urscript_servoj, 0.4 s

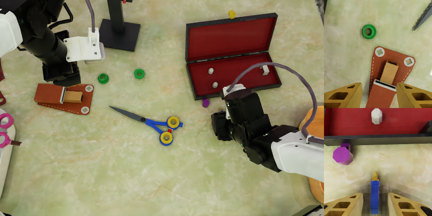R joints 27 84 26 4 11 14, 295 -194 13, 60 8 -80, 15 -99 0, 26. L joints -16 104 87 -60 7 63, 370 185 124, 17 -18 -97, -97 -21 -13, 36. Camera 2 3 707, 42 -4 -91, -2 -100 4
servoj([0.4688, 1.4696, 0.4594, 0.0662, 0.1918, 0.2527]) # right
rq_move(184) # right
servoj([-0.2812, 1.8201, 1.5184, -1.0466, 0.1274, 1.0964]) # left
rq_move(156) # left

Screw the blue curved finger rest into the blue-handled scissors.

servoj([0.4655, 1.4709, 0.4660, 0.0624, 0.1898, 0.2508]) # right
rq_move(255) # right
rq_move(157) # left
